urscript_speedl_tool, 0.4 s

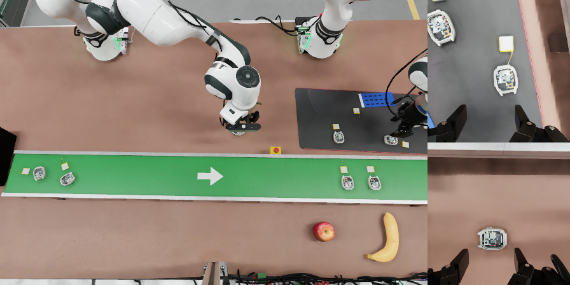R 90 979 427, 0 100 1, -100 0 -2, 64. L 723 978 407, 0 100 -2, -28 -2 -96, 67. Camera 1055, -1 94 33, 100 2 0

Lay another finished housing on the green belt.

speedl(in_tool([0.000, 0.000, 0.000, 0.00, 0.00, 0.00]), a=5) # right
rq_move(70) # right
speedl(in_tool([0.022, 0.016, 0.000, 0.00, 0.01, -0.12]), a=5) # left
rq_move(66) # left
